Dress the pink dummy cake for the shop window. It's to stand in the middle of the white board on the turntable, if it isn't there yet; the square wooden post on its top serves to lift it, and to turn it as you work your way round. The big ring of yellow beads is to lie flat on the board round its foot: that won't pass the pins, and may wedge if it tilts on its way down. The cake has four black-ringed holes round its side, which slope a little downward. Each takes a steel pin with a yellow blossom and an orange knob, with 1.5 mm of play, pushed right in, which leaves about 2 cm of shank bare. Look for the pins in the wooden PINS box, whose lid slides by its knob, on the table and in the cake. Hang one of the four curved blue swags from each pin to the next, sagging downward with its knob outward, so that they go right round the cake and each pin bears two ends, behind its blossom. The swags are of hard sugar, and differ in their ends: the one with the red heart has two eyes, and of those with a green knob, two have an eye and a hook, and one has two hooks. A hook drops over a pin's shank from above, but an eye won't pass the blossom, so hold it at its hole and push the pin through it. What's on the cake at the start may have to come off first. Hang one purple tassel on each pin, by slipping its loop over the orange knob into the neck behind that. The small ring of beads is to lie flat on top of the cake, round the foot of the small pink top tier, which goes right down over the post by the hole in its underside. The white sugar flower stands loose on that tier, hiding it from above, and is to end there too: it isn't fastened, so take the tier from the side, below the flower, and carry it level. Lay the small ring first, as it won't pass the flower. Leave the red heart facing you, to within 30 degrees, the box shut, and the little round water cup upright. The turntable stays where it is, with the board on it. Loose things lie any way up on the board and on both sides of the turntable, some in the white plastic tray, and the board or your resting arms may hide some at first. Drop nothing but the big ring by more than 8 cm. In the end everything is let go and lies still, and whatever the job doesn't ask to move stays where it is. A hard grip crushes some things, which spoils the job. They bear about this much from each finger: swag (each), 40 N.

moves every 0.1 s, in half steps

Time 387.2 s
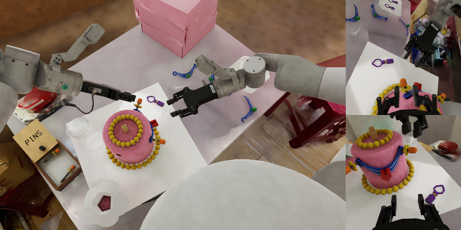C566 R500661331409533475479514597039e622606309 L473642331572568514561448441024e417581245

R530534563492542469500 L521480504533538528500
R529538565491542470500 L518480500533540528500
R528544571491542470500 L514482498531542527510
R530550577492542469500 L512484495529542526510
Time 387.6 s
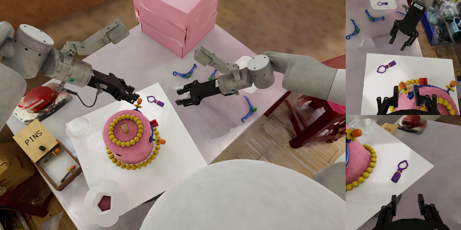C566 R507671346415553501515522596039e625605306 L476638331561579512547477415030e421575247

R529554583492542469500 L509486491527542525507
R527558586492542471500 L506486488526544525500
R525562587492542471500e469518529 L505488487525546526500
R525566587492542469500e460522538 L505488487525546526500
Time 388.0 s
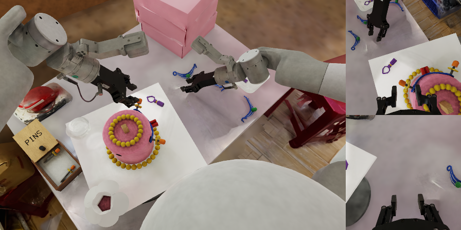C566 R513683366433571523551520584039e620607310 L476635329548587510518501402034e425569246

R524574580489542469500 L504488484523546525500
R520572578491542470500 L502488483523546525500
R518570579491542470500 L503488481520548526500
R514570577491540470500 L503488477518548525500
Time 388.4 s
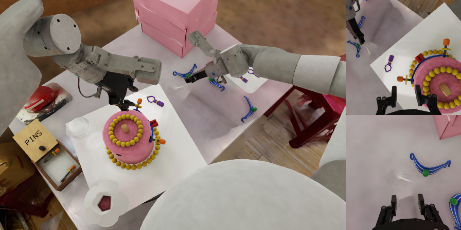C566 R519697384461585535579511561039e608610319 L476633325535593510482517403034e427564245

R511562571491536473500 L500488473515550523500
R507556560492532476500 L498488470510550523500
R505540543493522483500 L495490466508550524500
R501528525497514489500e454526510 L493492461503552524500
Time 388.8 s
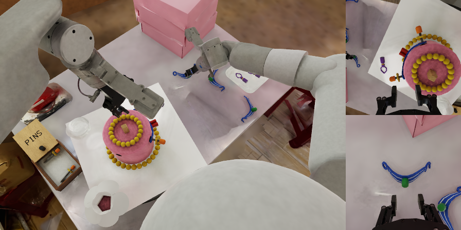C566 R522707396482591537590501543039e593615326 L474631318521598506445517418034e430560242

R502514514498506495500e480518503 L490494459501552525500e531464489
R498510499 L491494457499552524500e534460486
L487494460499546524500
L489496465499540520500
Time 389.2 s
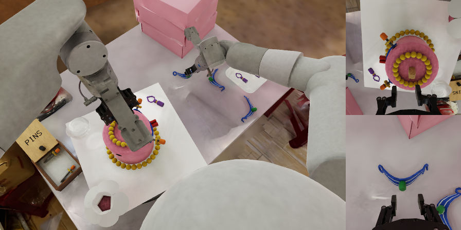C566 R522708397484592537591500541039e591616326 L472630310506600501418505444034e434554240

L495498475500530513500
L497498485500520509500e530470486
L497498492500510504500e531472489
L495498497
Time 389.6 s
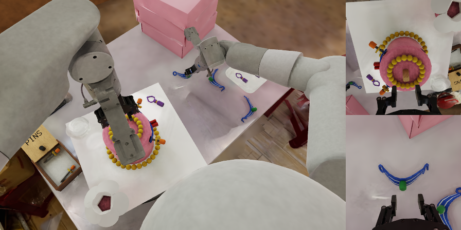C566 R522708396484592537591500541039e591617326 L471629307501600501411501454034e438550238

hold
hold
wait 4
R490518502503500499500 L500526500499498502500
R483532502504498500500 L499546502497496501500
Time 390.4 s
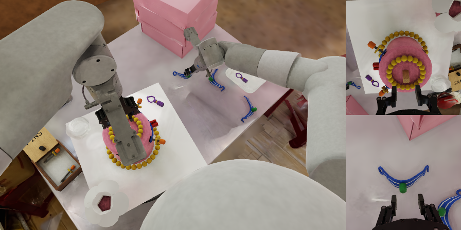C566 R521709397484591538591499541039e590617326 L471631307500600501411500454034e438550238

R484532496504496502500 L498544499
R494532503 L498534499498496499500e522490505
R497530510 L500530500e528484503
R498528508 L493524501
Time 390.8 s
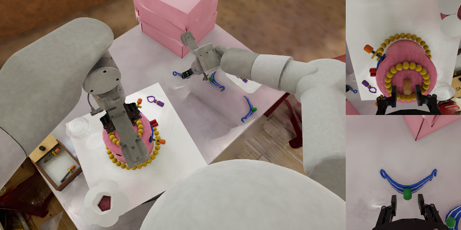C566 R519716398482590539590500543039e586620326 L471639307500600500412500452034e441549240

R497520505 L496516500
R500516504 L498516499
R498514504 L500516500
R500514504 L500516500
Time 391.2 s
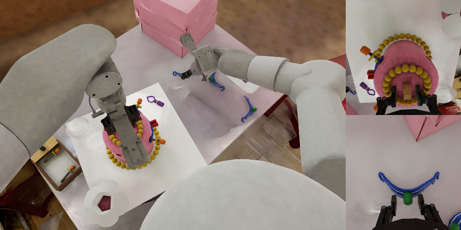C566 R518718399482590539590500543039e584622326 L471642307500600500412500452034e441550241

R499510502 L500510500
R501510503 L498504499499498502466
R500512504 L498502499499498502466
R501512503 L499502502500500500478
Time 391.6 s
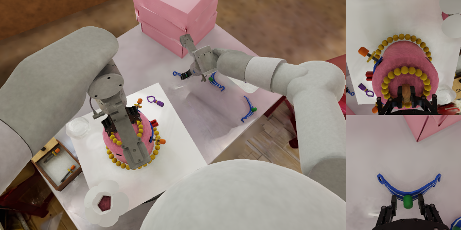C566 R518720400482590539590500543039e582623326 L471643307500600499413499451014e441550241

R500506500500500500466 L499500502500500500487
R500502500500500500466 L499500502500500500487
R502502501500500500478 L499500502500500500487
R502502501500500500491
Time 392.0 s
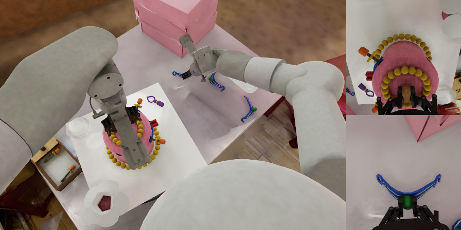C566 R518721400482590539590500543015e582623326 L471643307500600499413499452014e441550241

R502502501501500498491
R503502499501500498491
hold
hold
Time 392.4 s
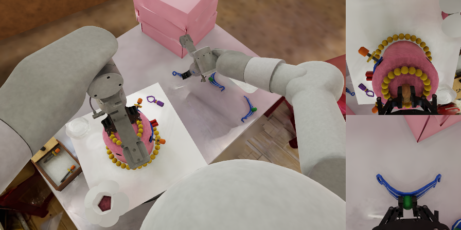C566 R518721400482590539590499543015e582623327 L471643307500600499413499452014e441550242

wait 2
R501478498 L500494500
R500460500 L500490500
R496460507 L500490500
R494462508 L502488501
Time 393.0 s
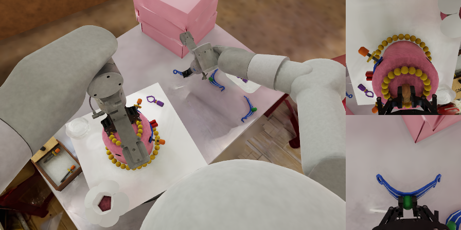C566 R518717400483591539590498543015e584621327 L470643307499600498413499452014e441550242

R495466504 L504486502
R495464506 L503484504
R495470504 L503486504
R495476504 L501488503
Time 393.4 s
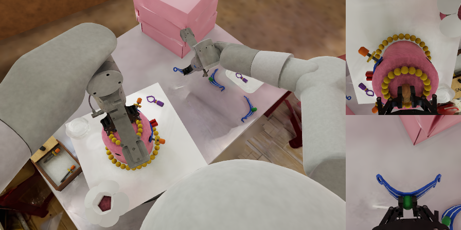C566 R519711400483591539590498543015e586619327 L471642307499600498413499451014e441550241

R495484504 L501490503503484499490
R495490504 L503490504503466499490
R494492503 L500492500502462501490
R494494503 L498494499502462501490
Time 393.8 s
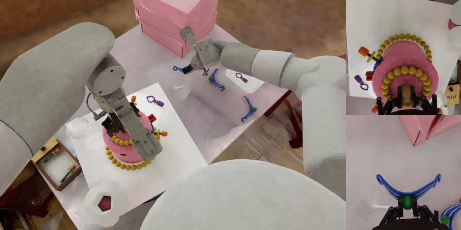C566 R518710400483591539590499543015e586618327 L471641307500600499426499433014e443548240

R496496503 L498494499500462500490
R496496503 L498494499500462500490
R497498501 L499494502502462501490e493502496
L499494502502462501490e488504496
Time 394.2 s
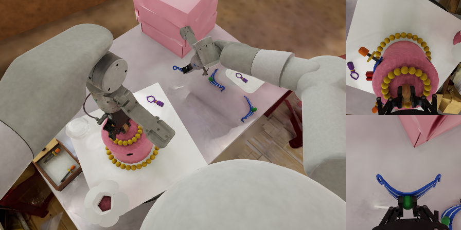C566 R518710400483590539590499543015e586618327 L470641307499600499445499416014e444548240

L504494500501464498490
L503494499501464498490
L500492500500462500490
L499494502502462501490e490504497
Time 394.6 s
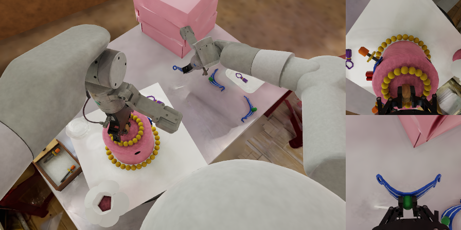C566 R518710400483590539590499543015e586618327 L471641307500600499474499403014e444547239

L499494502502462501490e486506497
L504494500501462498490
L504494500501464498490
L502494501503464499490
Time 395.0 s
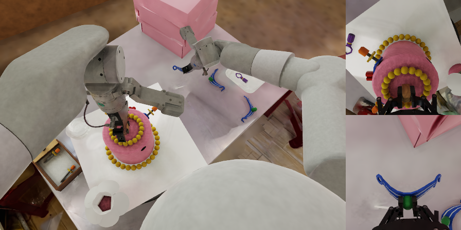C566 R518710400483590539590499543015e586618327 L471641307500600499499499400014e443548240

L500494500502462501490e488504496
L499494502500462500490e487508500
L505494503502462496490
L504492502503462499490
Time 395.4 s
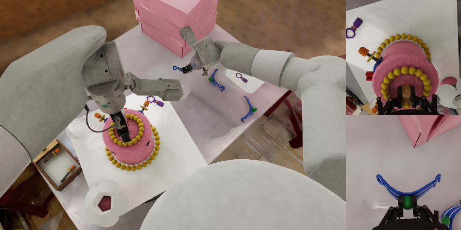C566 R518710400483590539590499543015e586618327 L471642307500600499531499405014e441549240

L502492501503464499490
L504492502501464498490e488506498
L501496503501478498490e489506499
L503500504502494496490
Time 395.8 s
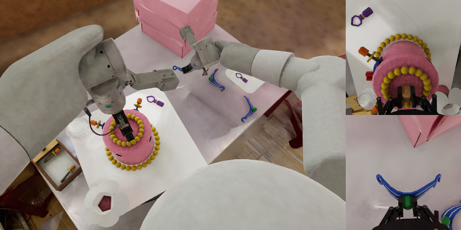C566 R518710400483590539590499543015e586618327 L471642307500600499549499413014e440550240

L502504501
L502508501
L502504501
L502498501503500499519
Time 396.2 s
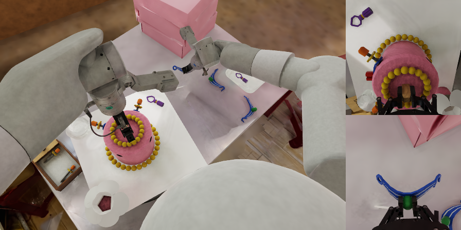C566 R518710400483590539590499543015e586618327 L471643307501600499549499413015e440550241

L502498501502500501519
L500496500500500500516
hold
hold
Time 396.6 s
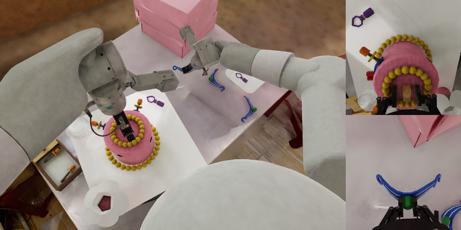C566 R518710400483590539590499543015e586618327 L471643307500600500549499413032e440550240

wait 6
L500482500
L500462500
L490448502
L482446500503500499500
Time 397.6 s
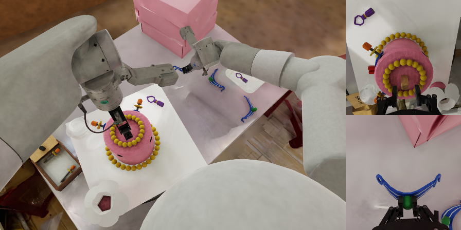C566 R518710400483590539590499543015e586618327 L471635306501600499549498413032e440548237

L438478486503498495500
L397510473501496489500
L385538465500492487486e402550449
L391548471500492487486e401564453
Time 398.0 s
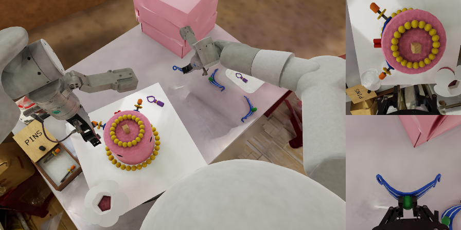C566 R518710400483590539590499543015e586618327 L450637301507600501551497414024e428553227

L406570476499490484491
L410584483501488485500
L414596487498486486500
L417600491498486486500e437592487
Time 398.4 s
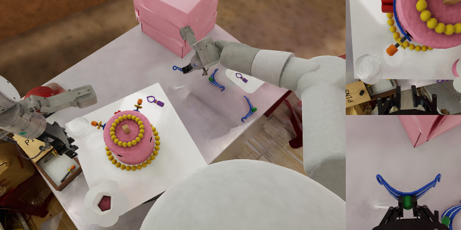C566 R518710400483590539590499543015e586618327 L434652299517599502556492417019e416564222

L422608493498486486500e441604492
L433612494497484480500
L437616496494484481500
L439618495494484481500
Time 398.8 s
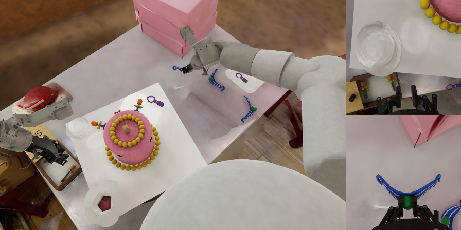C566 R518710400483590539590499543015e586618327 L418676298530595503563483424019e407584224

L442622495492484480500e483598527
L444624496491484482500e491608538
L454614497494486481500
L461600498495488484500
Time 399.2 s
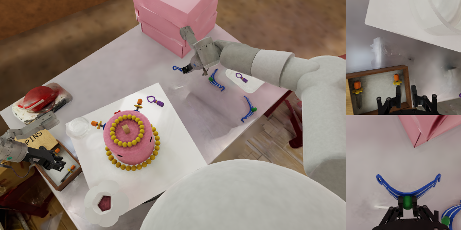C566 R518710400483590539590499543015e586618327 L407699298542591503567471432019e406602231

L470572500494492490500
L482552500495494493500
L494524503
L498510499
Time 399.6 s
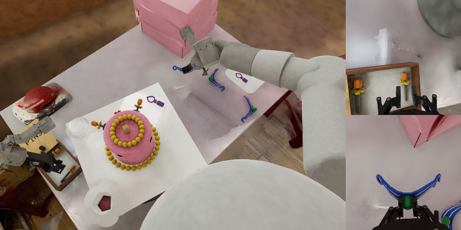C566 R518710400483590539590499543015e586618327 L403708297546589502568466435019e408611237

L503500504
L503500504
L503500504
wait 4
L509520500
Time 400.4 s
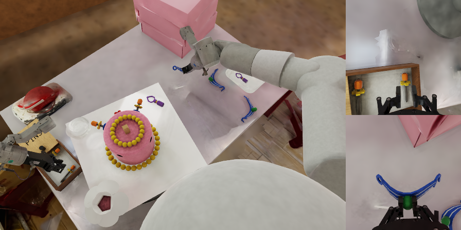C566 R518710400483590539590499543015e586618327 L403708298546589502568466435019e408611237

L518536500
L516528499500498500500
L513522500
L512524499
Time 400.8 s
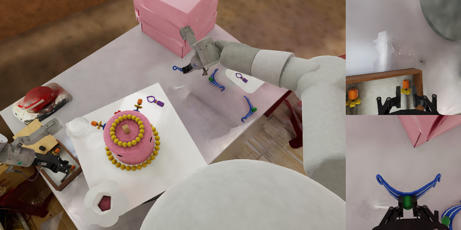C566 R518710400483590539590499543015e586618327 L406714298546589503569467436019e409614238

L513526498
L512518499
L509514500
L506512501
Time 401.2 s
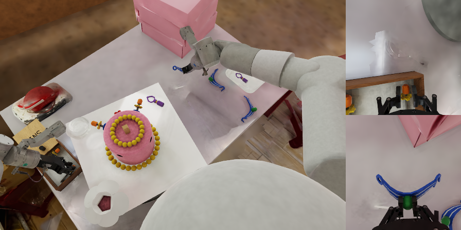C566 R518710400483590539590499543015e586618327 L408718298546589503569466436019e409616238

L506512501
L506512501
L506512501
L506510501
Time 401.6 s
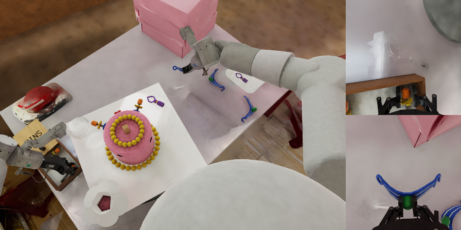C566 R518710400483590539590499543015e586618327 L409720298546589503569466436019e410617238

L504504502500500500481
L501500503500498500481
L499500502500498500488
L500500500502500501488
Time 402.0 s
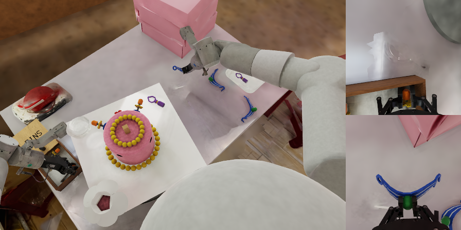C566 R518710400483590539590499543015e586618327 L410720298546589503569466436013e410617239

L500500500502500501488
hold
hold
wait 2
R499472481501490507490 L494482503
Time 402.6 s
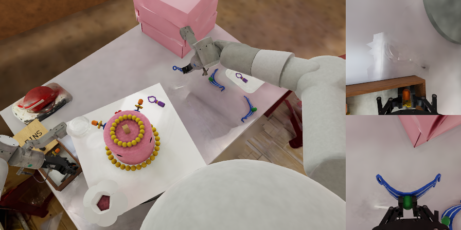C566 R517709399481590539590500544015e588617326 L410720298546589503569467436013e409616238

R497446462504478513490 L488464510
R503416452508470520490 L485442512
R504400441508464524490 L483430511501500503490
R505394437509462525490 L507410495509504509490
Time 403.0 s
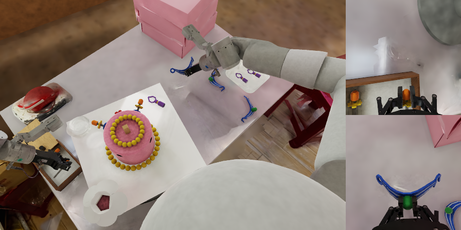C566 R516693387459584535575510565015e605611321 L408708300544590504569469435013e407609234

R505396437509462525490 L536396478516506513490
R502402436509462525490 L551386470520506513490
R500406435511462526490e570492444 L551386470521506516490
R495412432512460529490e560498445 L551384470521508516490
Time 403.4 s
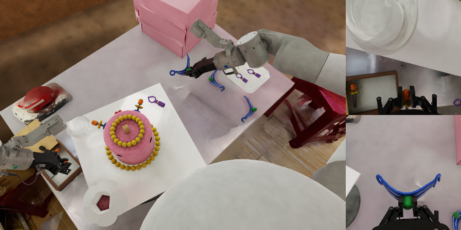C566 R514675374437573526553515583015e619607311 L416689295536592513569483430013e402595215

R495426427509462530490 L553384471519508515490e500488392
R493432427509462527490 L554388474519508515490e504504401
R490432427510460528490 L558388476523508512490
R482438425509460530490 L565398475519512512490
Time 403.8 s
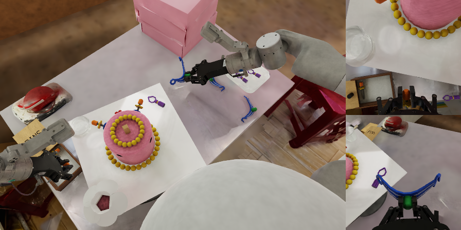C566 R511658356416553506517517597015e628606303 L429664288526593525565502424013e403593194

R476448420509460530490 L571408476517516511490
R466462413509458527490 L584424481512522508490
R460474407507458526490 L593438481506528505490
R448486401506458528490 L608452484503534504490
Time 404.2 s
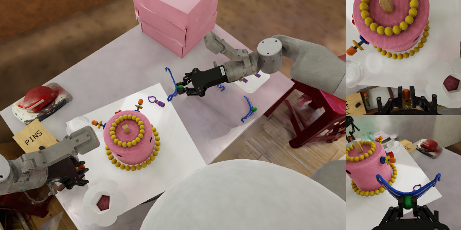C566 R503649338408534481484510598015e627607304 L448649283527592527551510415013e404590192

R442496395504458527490 L616462486501538503490
R444504403504460522490 L617466487498540504490
R449504415503464520490 L620468486498540504490
R463504440502476514490e468532526 L620468486498540504490
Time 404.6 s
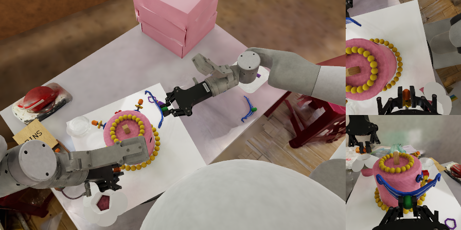C566 R493648320411520458457501591015e620610311 L473642280533593517526509404013e405581205

R476504458500484509490e478528516 L618470485498540504490
R490504479498492504490 L612478497498540504490
R497504494 L609488507499540502490e536470613
L594510531500538504490e545486622
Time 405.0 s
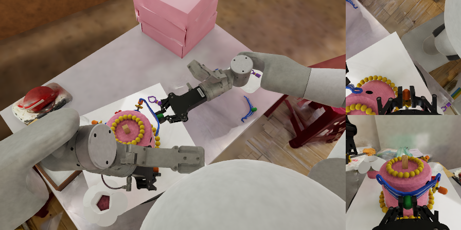C566 R491648316413517454453500588015e617613313 L495638280534594507497508400013e412573226

L584530551500536504490
L568544560500532504490
L551550563500528504490
L535538545498518504490
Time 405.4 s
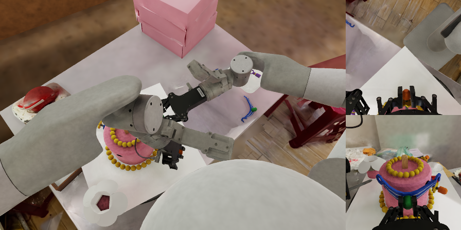C566 R491648316413517453453500588015e617614313 L508646293532595501475509404013e422573246

L523528530498510504490
L511514514499506502490
L503506504
hold
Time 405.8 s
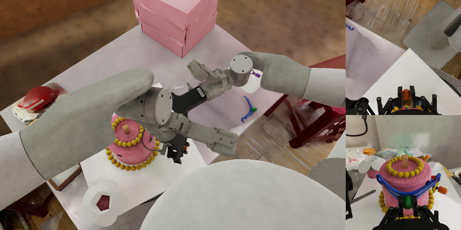C566 R491648316413518453453500588015e617614313 L510648295531595499472509404013e426573251

hold
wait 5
R489506494
R480510487500502500490
R482516486
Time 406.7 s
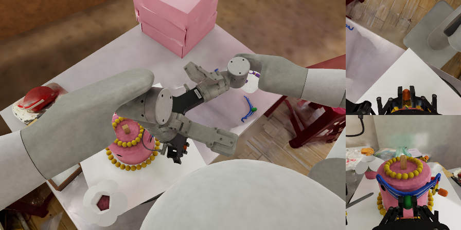C566 R488649315413518454454500589015e616614314 L510648295531595499472508404013e426573251

R487520486
R492522494
R497522496 Le505486496
R501516498 Le507484495
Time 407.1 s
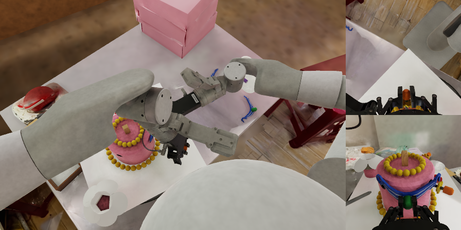C566 R487653314413518454453500588015e615616314 L510648295531595499472508404013e426573251

R501514498 L494500503
R500516500 L492502503502498501490
R500514500 L492502503
R498514499 L489502503501498503490
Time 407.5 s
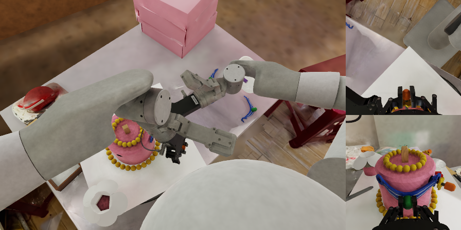C566 R487655314413518454453500588015e614616315 L509649296531595500472509404013e426572250

R498516499 L487502504
R501512498 L489500503
R501506498 L495498502
Le505486496
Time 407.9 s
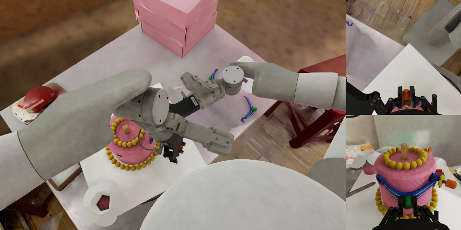C566 R487657314413518454453500588015e614617315 L507649296529596500472508404013e426571250

Le505486496
hold
hold
hold
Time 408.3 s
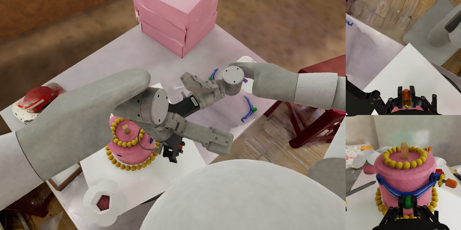C566 R487657314413518454453500588015e614617315 L507649296529596500472509404013e426570249

hold
hold
hold
hold
R500500500497500501490 L500502500
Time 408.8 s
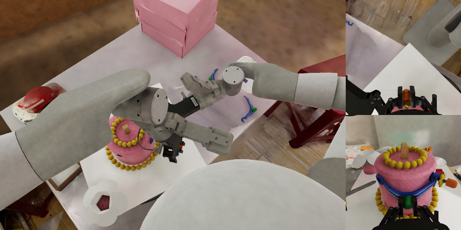C566 R487657314413517454453500589015e614617315 L507649296530596500473509404013e426570249

L497502501
L492502503
L487502504
L484500505
